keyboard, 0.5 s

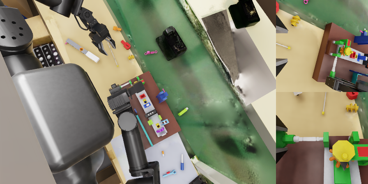R -120 876 170, -21 89 40, 41 45 -80, 30. L -151 822 374, 42 79 -45, -72 -1 -69, 47. Camera 973, 0 98 18, 100 0 0

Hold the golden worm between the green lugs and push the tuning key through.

R> a4 s2 x12 L> d2 f3 q2 j1 x1
